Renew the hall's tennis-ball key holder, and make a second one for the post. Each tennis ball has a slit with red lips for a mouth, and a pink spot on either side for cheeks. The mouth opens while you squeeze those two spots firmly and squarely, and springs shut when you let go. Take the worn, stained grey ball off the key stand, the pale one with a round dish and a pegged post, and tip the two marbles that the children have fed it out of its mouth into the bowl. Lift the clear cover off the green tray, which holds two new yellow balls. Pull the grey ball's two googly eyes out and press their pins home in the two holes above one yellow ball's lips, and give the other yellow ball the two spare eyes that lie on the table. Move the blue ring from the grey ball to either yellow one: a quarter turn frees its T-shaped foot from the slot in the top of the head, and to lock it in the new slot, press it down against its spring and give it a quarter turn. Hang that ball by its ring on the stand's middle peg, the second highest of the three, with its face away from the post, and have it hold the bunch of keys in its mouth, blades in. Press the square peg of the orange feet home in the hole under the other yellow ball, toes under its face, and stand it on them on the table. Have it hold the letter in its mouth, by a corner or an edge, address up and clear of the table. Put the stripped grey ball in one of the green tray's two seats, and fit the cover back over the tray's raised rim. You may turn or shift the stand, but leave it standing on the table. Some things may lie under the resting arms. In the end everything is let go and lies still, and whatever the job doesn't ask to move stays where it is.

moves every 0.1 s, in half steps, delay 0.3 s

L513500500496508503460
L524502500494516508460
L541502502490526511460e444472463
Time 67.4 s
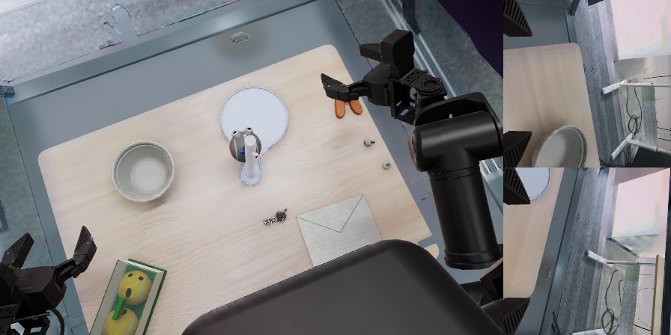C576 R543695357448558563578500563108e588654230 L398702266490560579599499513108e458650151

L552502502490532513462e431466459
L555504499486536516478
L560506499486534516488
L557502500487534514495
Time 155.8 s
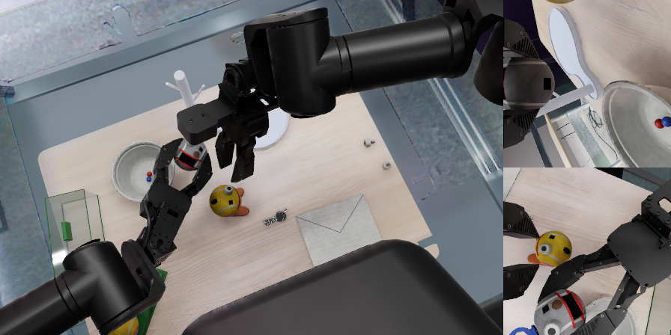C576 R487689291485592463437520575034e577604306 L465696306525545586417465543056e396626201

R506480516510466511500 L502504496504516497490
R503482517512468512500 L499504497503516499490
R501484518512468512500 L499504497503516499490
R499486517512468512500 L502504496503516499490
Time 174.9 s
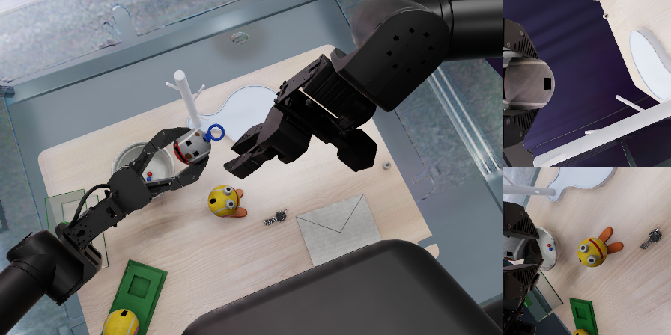C576 R489666292445583492467470410034e600590302 L472675303581496558446458573056e399629204

R492442545476512513500 L509452500514500484490
R493452539480510510500 L506460501513500486490e520522500
R494460532482508509500 L505468503510500487490e520522500
R497478516490504507500 L501482503505498494490
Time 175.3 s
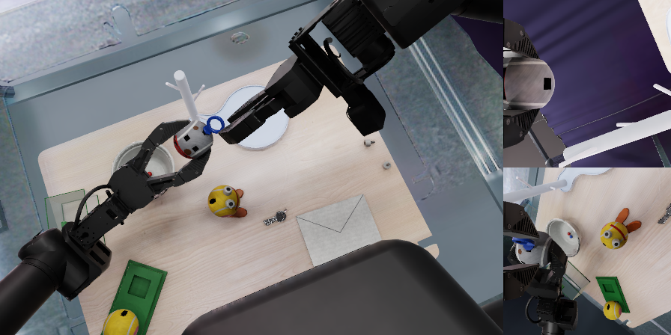C576 R487652301435574481466449421034e603589301 L474664303580479557440458568056e402632205

R497494505 L500492504
L498498504
hold
hold
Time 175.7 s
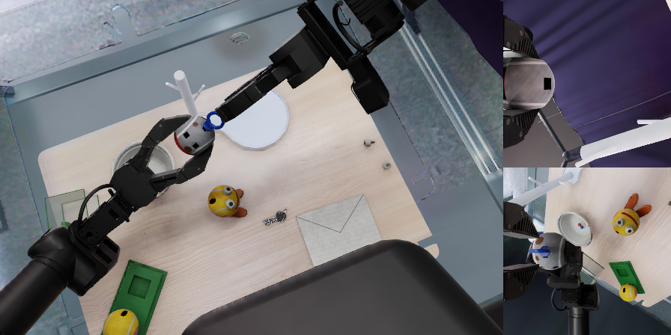C576 R486646306430568477465440428034e603588301 L475659303578470555437458566056e404635205

R491512496
R485520491
R484524486500500500500
R488522488
R493516490
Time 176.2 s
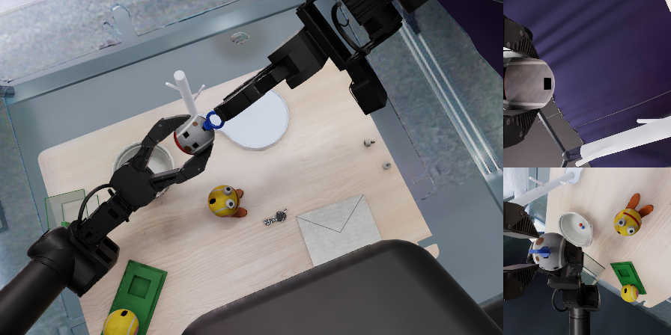C576 R485646306430568477465440428034e603588301 L475659303578471555437458566056e404635205

R494512493
R492512494
R490514493
R490516493
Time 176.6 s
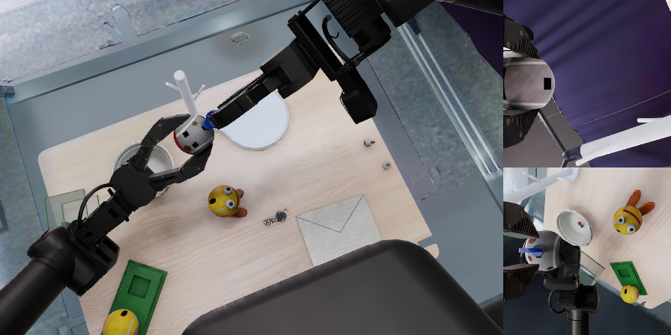C576 R483649304430567477465440428034e602590301 L475659303578471556437458566056e404635205

R489516495
R493510497
R498506499501500498466
R500504500500502500466
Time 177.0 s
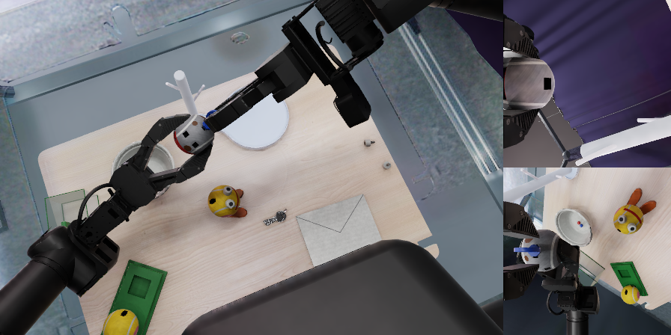C576 R481651303430567477465440428034e601591302 L475659303578470556437458566056e404635205

R501502498500500500476
R502504496500500500494
R502504496
R502504496
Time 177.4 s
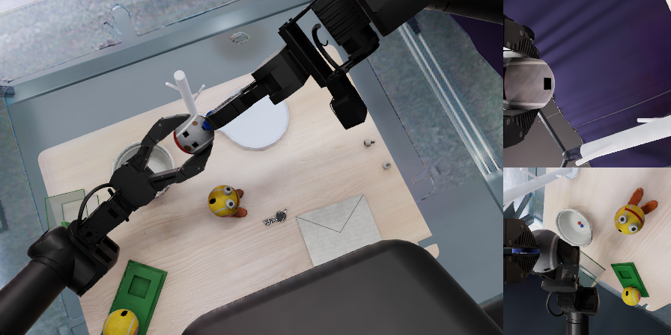C576 R480652303430568478465440428006e600591302 L475659303578471556437458566056e404635205

R501502498
R501502498
R503502499
R503502499
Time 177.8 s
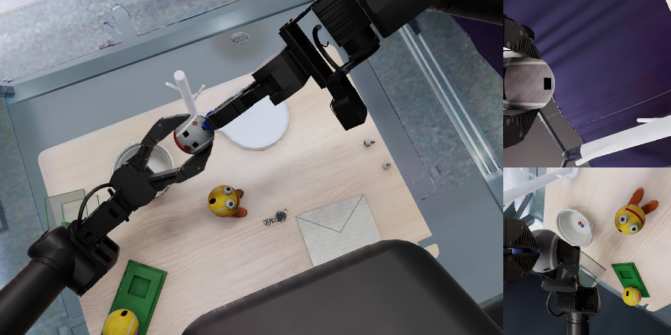C576 R480652303429567478465440428005e600591302 L475659303578471556437458566056e404635205

R501502498
hold
hold
R503502499
R503502499
R501502498
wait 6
R501504498
R499504497
R497506496
R495506496
R497506496483516494496
R499504497467530489496
R501504498446550484496
R501504498430566479496
R503508499425572476496
R504508497425570476496
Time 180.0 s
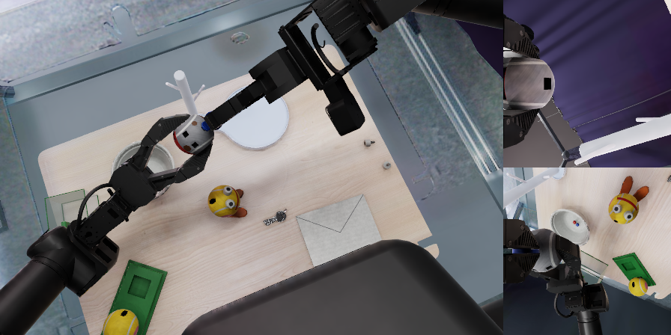C576 R480652303430568478451432446005e601592301 L475659303578471556437458566056e404635205

R504506495427570477497
R504506495427570477497e528514478
R503504495442554482497e518512484 L504498497
R503504495456540486497
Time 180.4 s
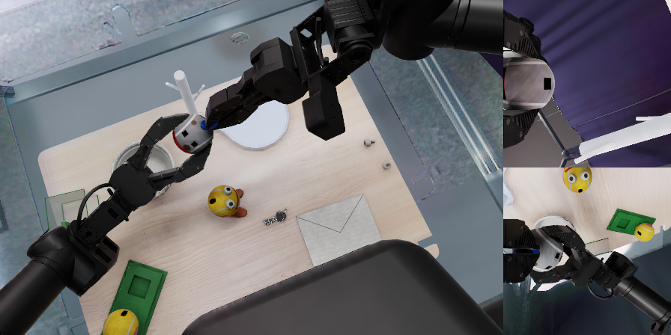C576 R479652303429567478429431517005e607594298 L475659304577471556437458565056e404635205

R500502496477520492497
R502502496495506497496
hold
hold
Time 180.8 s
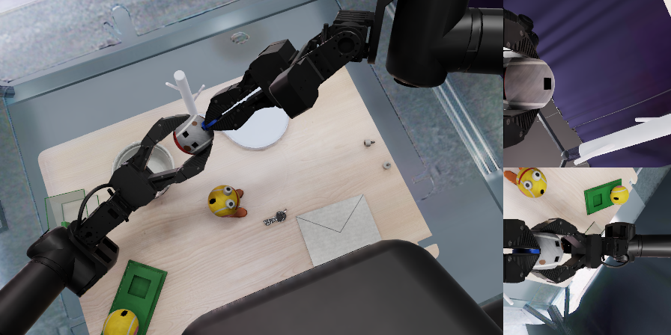C576 R480653303429567478438456564005e610595295 L475660303578471556437458566056e404635205

hold
hold
hold
hold
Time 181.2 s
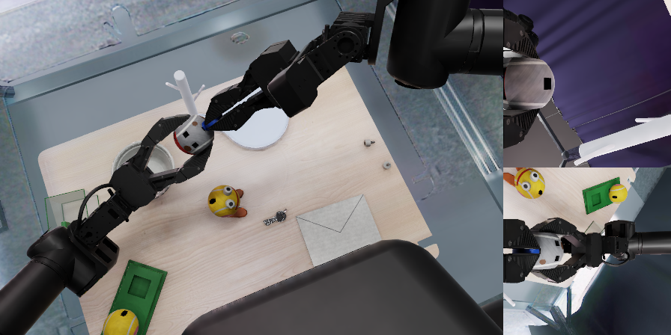C576 R480653303429567478439456566005e611595295 L475659303578471556437458566056e404635205

R504498497
R507494499
R508492502
R509490504
R511490505
R511488505 L496502503
R511488505 L495504502
R510488507 L495502502
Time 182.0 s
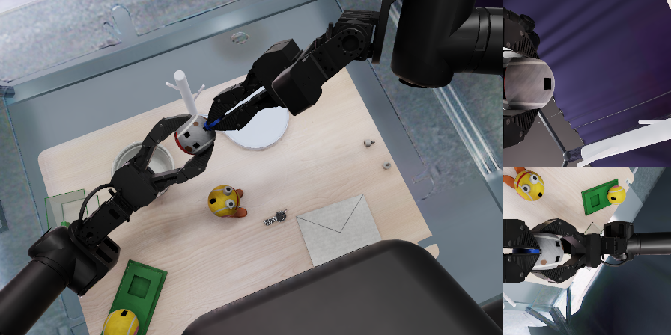C576 R481652303429567478438457566005e612595294 L476659303578470555437458566056e404635205

R510488507 L497502501
R510486507
R507488508
R507488508
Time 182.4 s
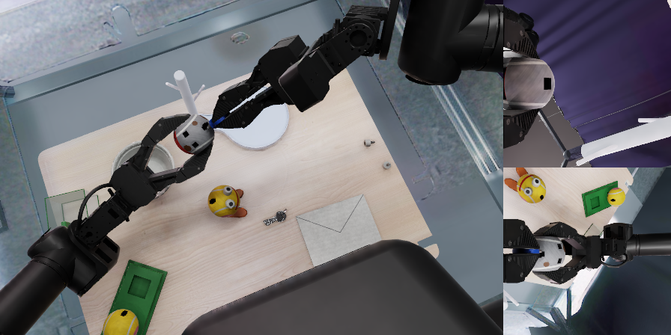C576 R483650303430567477438457566005e613594293 L475659303578470556437458566056e404635205

R510486507
R507488508
R502492505
R500496504
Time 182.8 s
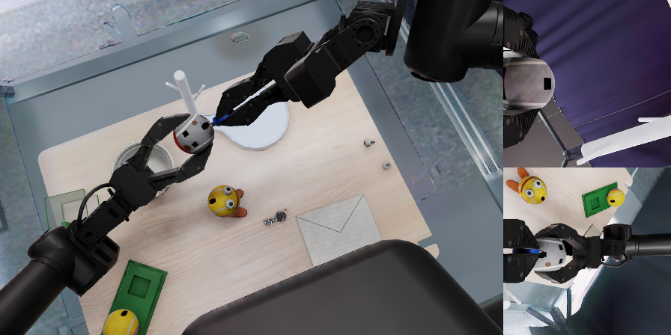C576 R485649304430567477438458566005e614593292 L475659303578470556437458566056e404635205

R500496504
R500496504
R500496504
R500496504
R501496503
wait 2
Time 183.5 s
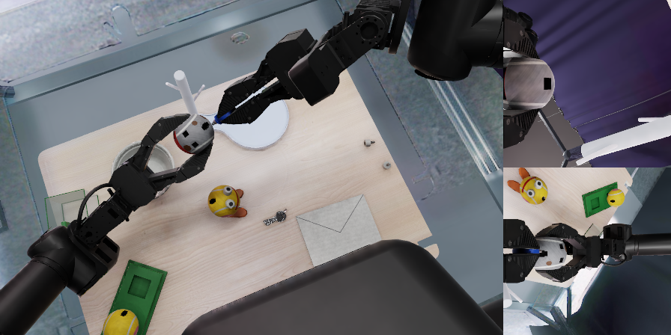C576 R485648304429567477438457566005e615592292 L475659303578470556437458566056e404635205

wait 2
L492512485493496501490
L483524470486490502490
L476534451479488503490
L478536443475488502490
L484528455481490502490
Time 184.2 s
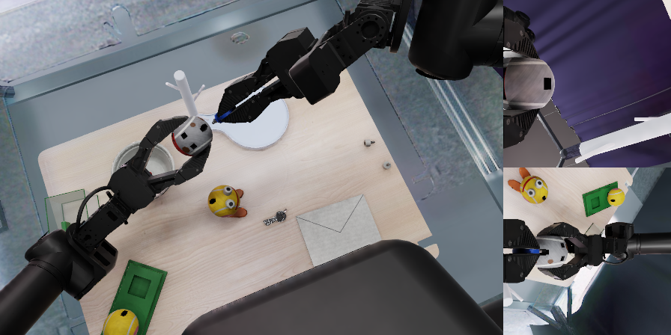C576 R486647304429567478438457566005e615592292 L473661302576473559436460565056e403634202

L485528456481490502490
L478532452477486502490
L480532453479488503490
L483528452479490501490
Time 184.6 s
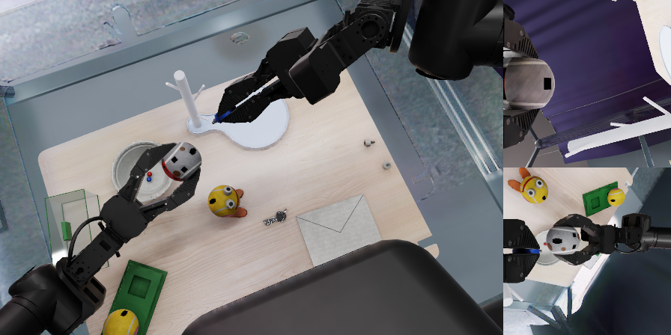C576 R486647304429567478438457566005e615592292 L468668293571485568431467565056e396627191

L477532450477486502490
L479532455479488501490
L484530455479490501490
L476536451479486503490
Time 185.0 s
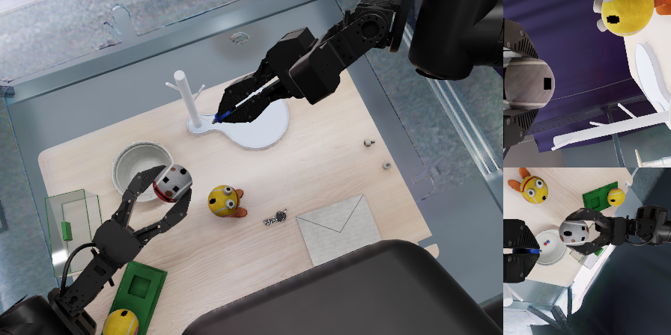C576 R486647304429567478438457566005e615592292 L462675284564498576426475562056e392620182

L480532453480488504490
L482532454479488501490
L474534451477486502490
L478534452479488503490
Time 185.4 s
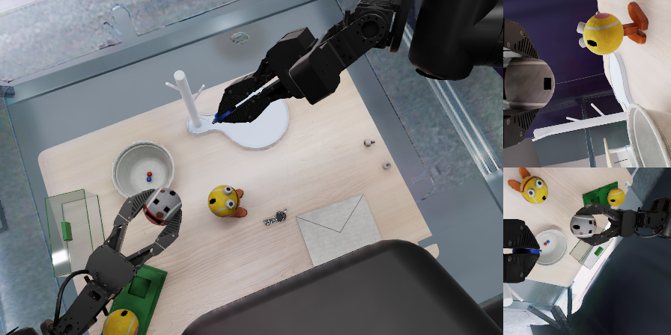C576 R486647304429567478438457566005e615592292 L457682275557512581421482558056e390613175

L479532455479488501490
L476538451477486502490
L478536452479488503490
L480534453481488502490
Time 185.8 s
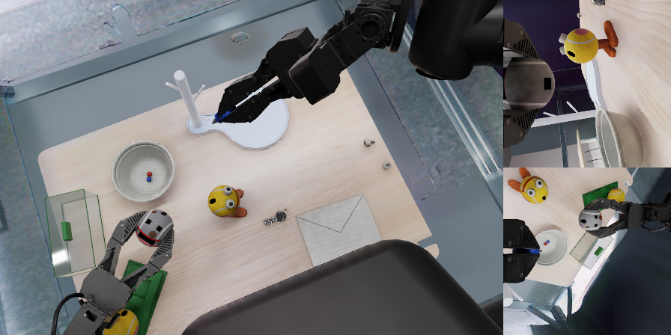C576 R486647304429567478438457566005e615592292 L452689266549526583416488553056e389606170

L474538451479486503490
L478536452479488503490
L479532455479488503490
L474538451477486502490
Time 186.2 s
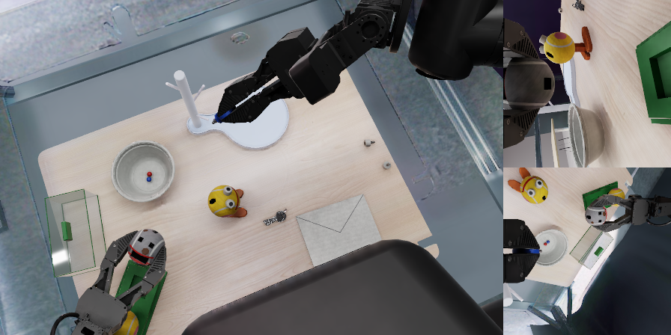C576 R486647304429567478438457566005e615592292 L446697256540540583412493546056e389602167

L477534454481488502490
L477534454480488504490
L477536454479486503490
L487524467486490502490
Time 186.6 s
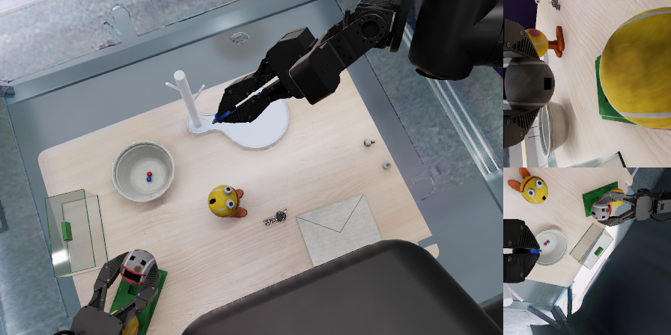C576 R486647304429567478438457566005e615592292 L440705247531553579408497538056e389598165

L494524480491496500490
L492530483493496501490
L494532484493496501490
L499524488
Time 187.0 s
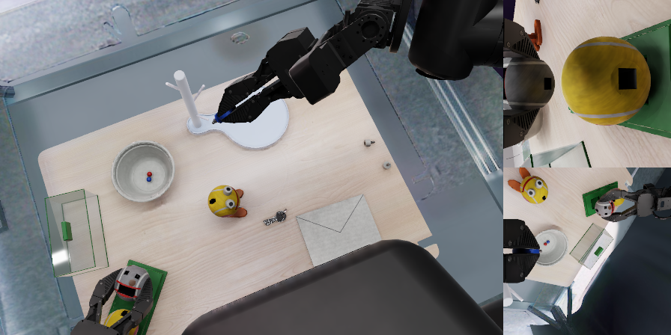C576 R486647304429567478438457566005e615592292 L436711239524563574405499532056e389596164

L501520494
L502518496
L503516499
L503516499
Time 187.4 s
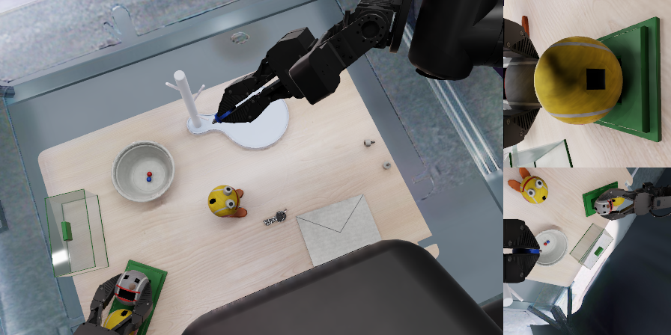C576 R486647304429567478438457566005e615592292 L435716237522566572405499530056e389599164

L504516500
L503514499
L502510501
L503506499
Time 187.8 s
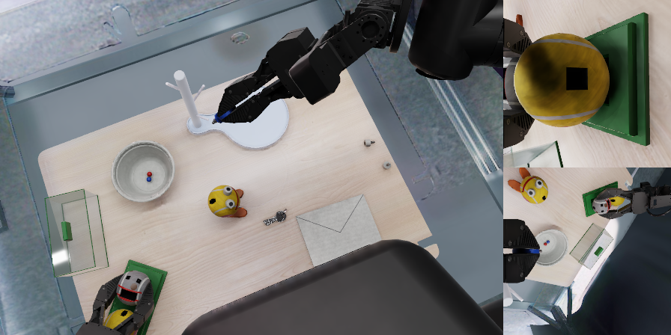C576 R486647304429567478438457566005e615592292 L435719237522566572405499530056e389601165

L504502500
hold
hold
hold
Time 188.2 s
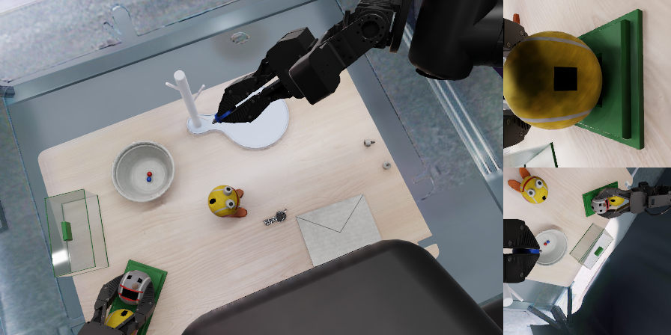C576 R486647304429567478438457566005e615592292 L435721237522566572405499530056e389603166

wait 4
L500500500500500500537
L500500500500500500537
L500500500500500500530
L500500500500500500512
hold
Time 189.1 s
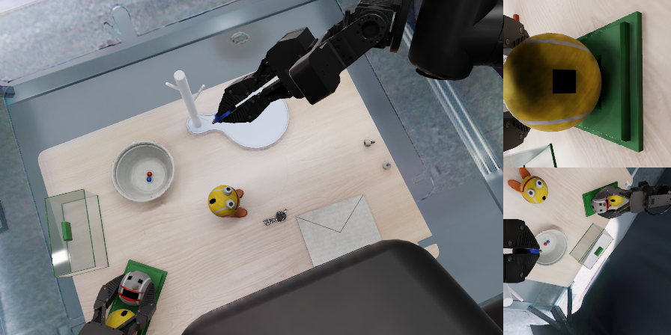C576 R486647304429567478438457566005e615592292 L435721237522566572405500530070e389603166

hold
hold
hold
L496486485
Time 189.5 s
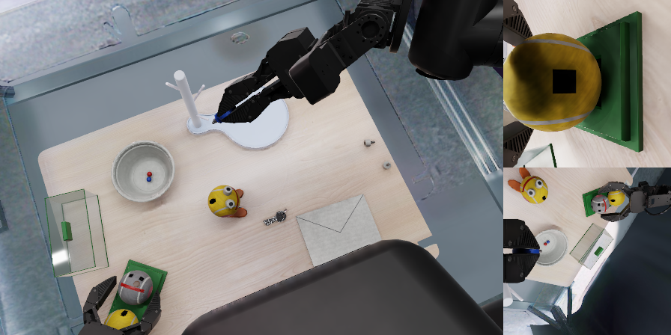C576 R486647304429567478438457566005e615592292 L435721237522566572405500530092e389602165

L490472469
L484462449
L482458439503498499500
L479468431508498497500
L478482428510498498500
L480496442
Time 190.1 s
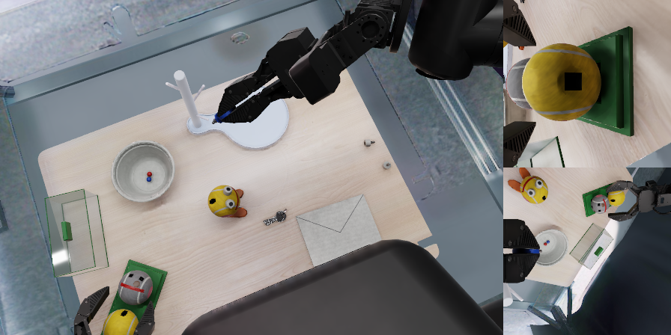C576 R486647304429567478438457566005e615592292 L433715230522565573404499530092e389597163

L485504451505500498500
L486504458508502497500
L486512454505502498500
L488508464
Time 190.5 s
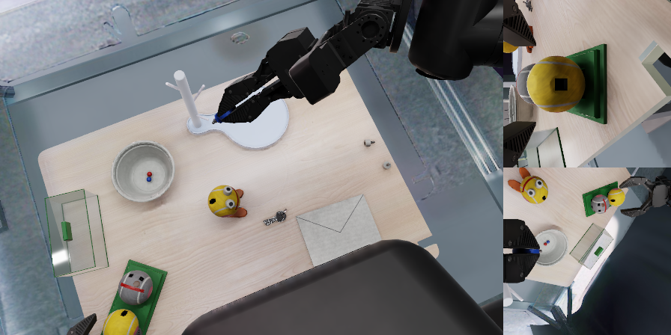C576 R486647304429567478438457566005e615592292 L429711219522560577404499528092e390594161

L495506478
L495504482503502499500
L496502485
L495508482
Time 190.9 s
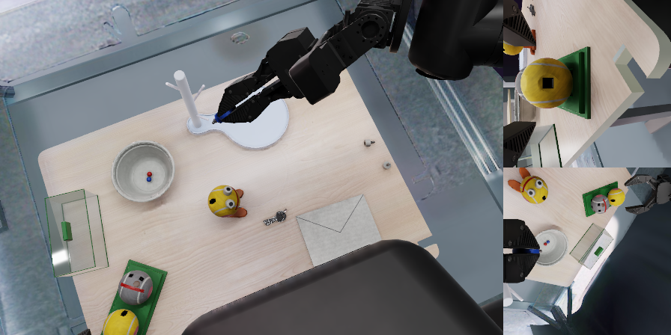C576 R486647304429567478438457566005e615592292 L427712212523556579404499529092e390598161

L496506485503500499500
L498504486
L497506483
L497502488503502499500
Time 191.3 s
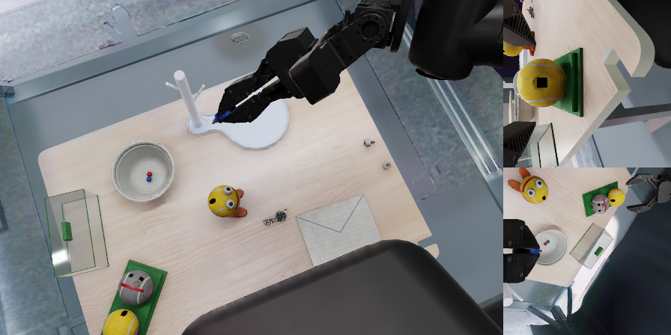C576 R486647304429567478438457566005e615592292 L426713209524555580404499529092e391601161

L499500493
L500502496
hold
hold
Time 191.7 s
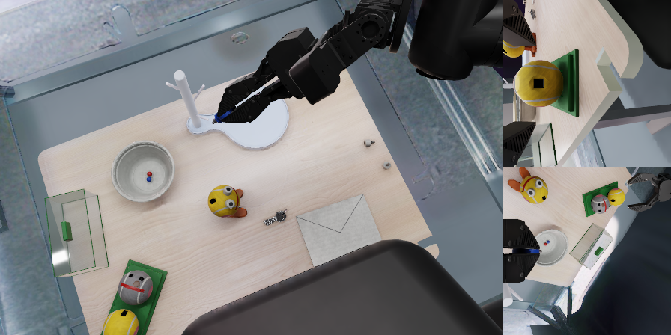C576 R486647304429567478438457566005e615592292 L425714207525553581405499530092e391603161

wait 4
L506510516
L510520531
L508514530
L506510529
L506514525
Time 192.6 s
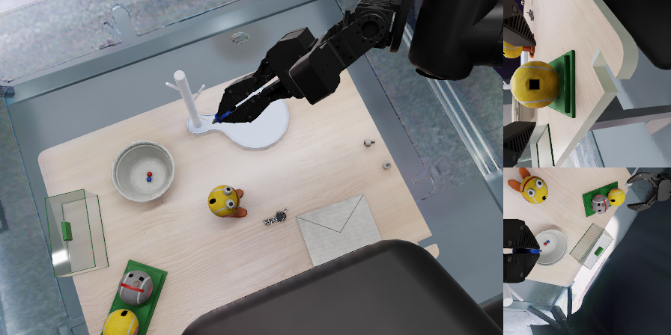C576 R486647304429567478438457566005e615592292 L426715207525553581405500530092e392604161

L506512529
L504510524
L502506519500500500500
L503506517
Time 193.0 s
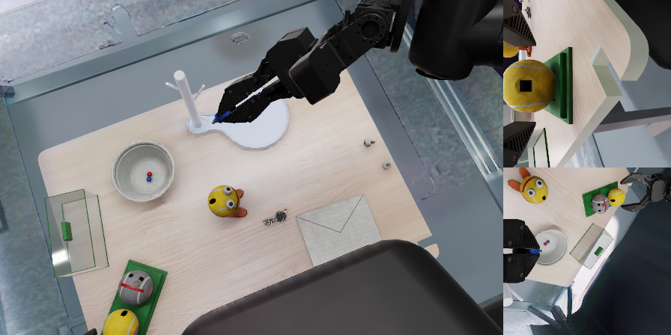C576 R486647304429567478438457566005e615592292 L428718212525553581405500530092e392607162

L501506516
L503506517
L501506518
L501504516
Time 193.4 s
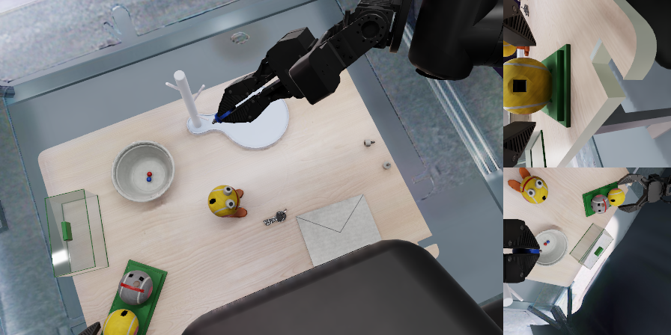C576 R486647304429567478438457566005e615592292 L429720215525554581405500530092e392608163

L499502511500500500475
L499500506500500500475
L497498505502500501480
L497498505502500501492
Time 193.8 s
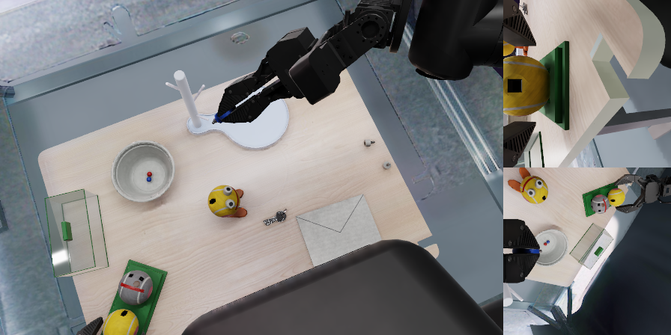C576 R486647304429567478438457566005e615592292 L430721217526554580405500530090e392609164

L498500504
L498500504
L498498504
L498498504500500500507
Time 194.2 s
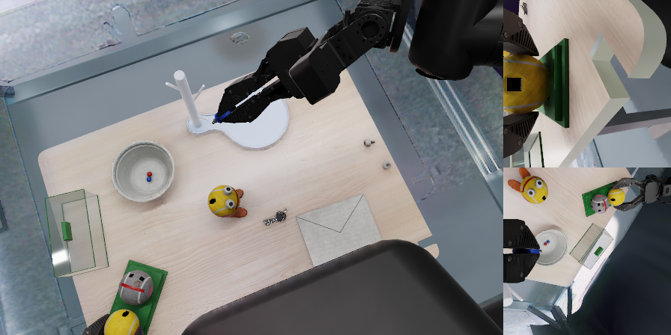C576 R486647304429567478438457566005e615592292 L430721217526553581405500530071e392609164

L498500504
L498500504
L498500504
L498500504
L498500504
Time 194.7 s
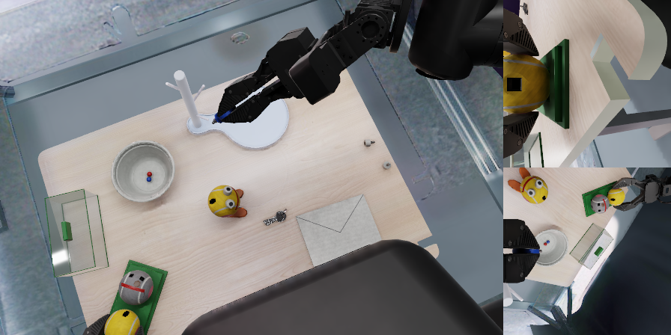C576 R486647304429567478438457566005e615592292 L430721217526553581405500530071e392609163

L498500504
L498500504
L496480503
L496462503
R496506485496498498496 L507456503502502496490
R492510470491496496496 L519460507503504493490
R486516445485494493496 L527460508506506492490
R484522431482494492496 L531458510507506490472
R487520439483494494496 L527468508506504492473
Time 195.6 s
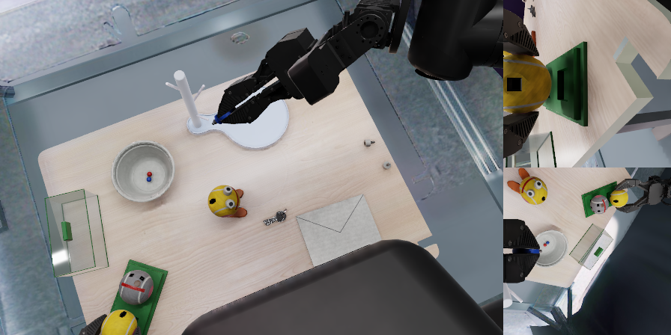C576 R485648303430567476438459566005e615592292 L430715217527553580405501531069e391604162

R488520439483494494496 L527468508506506492477
R487522434480494491496 L532464508507508490484
R483522428480492491496 L531462510507508490484
R483522428479492493496 L533462511506506487484
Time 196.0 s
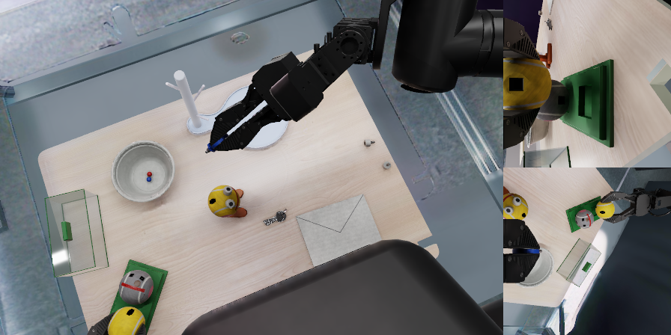C576 R483651292434567467434469568005e611594295 L436708219534548581407506536057e390601162

R484524426479492493496 L533458511508506488490
R485524429480494491496 L533460509507506490490
R484524431480494491496e468538507 L533462509507508490490
R483524428479494493496e464542505 L534460512508508488490
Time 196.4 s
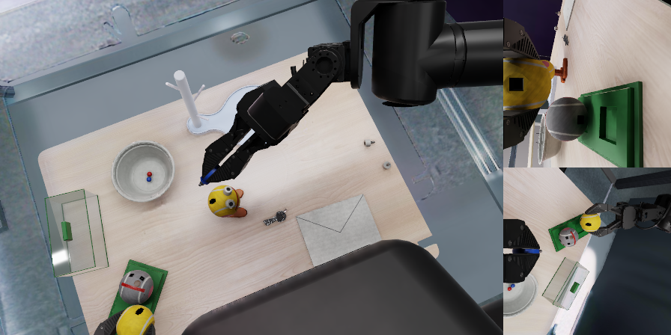C576 R479654279440565454429483569005e605598297 L443701220542542581409511541057e390599162

R483520428479494493496 L531460510507508490490
R484520431479494493496 L532460508505508489490
R483522428479494493496 L533460509506508487490
R484524431480494491496 L533460511508506488490
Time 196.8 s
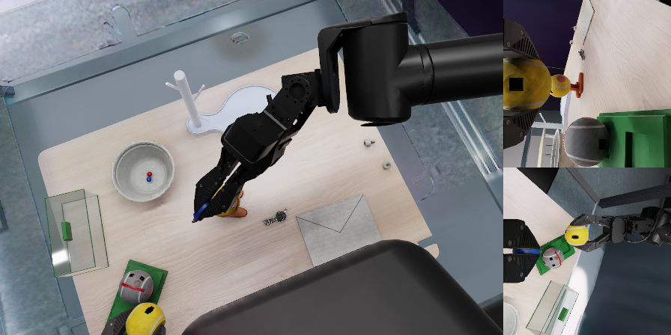C576 R476659265446562443426497567005e599604299 L450694222549535580413516547057e390598161

R484522435482494492496 L528464511507506490490
R486520445484496492496 L527466508506506492490
R491518454485496493496 L521472507505504494490
R492514461489496495496e479530493 L518478504503504493490
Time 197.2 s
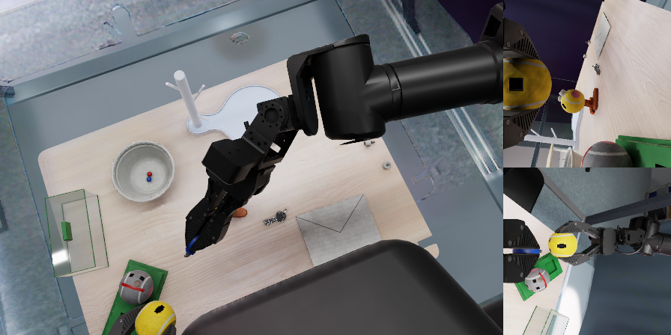C576 R473662251451556433424510564005e591610300 L457687224556527578417520552057e390596161

R495510473493498497496e488524492 L511484505
R494504480494498499496 L507486503504500497490
R495506482494498499496 L507488503504502497490
R494504480495498497496 L508490502
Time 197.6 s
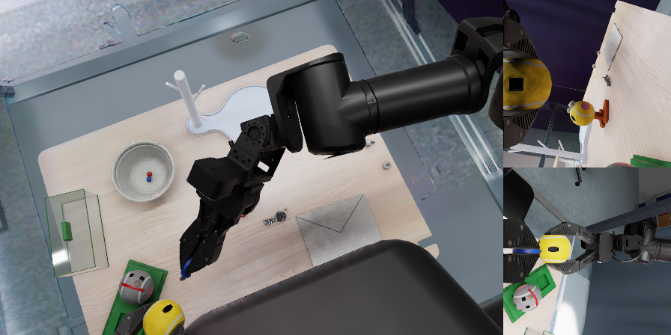C576 R471665243455552427423518560005e586614300 L461682225560523577420523555057e390596161

R496506480 L507490503
R497506483496498498496 L507488503502502496490
R498506481495498497496 L505490503
R498506481495498497496 L505490503
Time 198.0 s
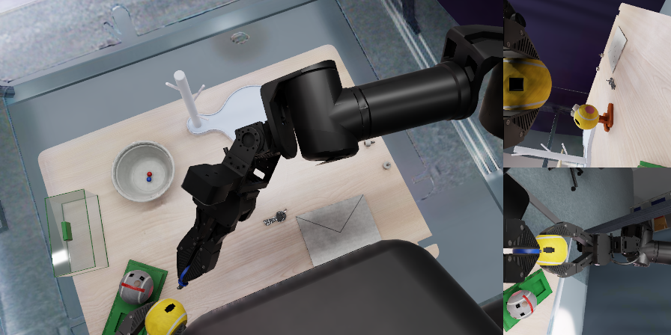C576 R470666240457550425422521559005e584617299 L463680225561521577421523557057e390596161

R500504487 L504492502
R501504494 L502496501
R500502496
R500502496
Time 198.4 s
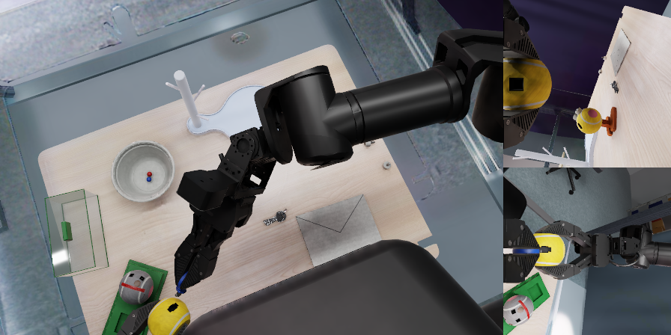C576 R469667237458549423422523558005e582618299 L464678226562520576422524557057e390596161

R500502496
R502502496
R502502496
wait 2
R496500494
R493496490503500499496
R493494490
R493490490504498500496
R491492491505498498496
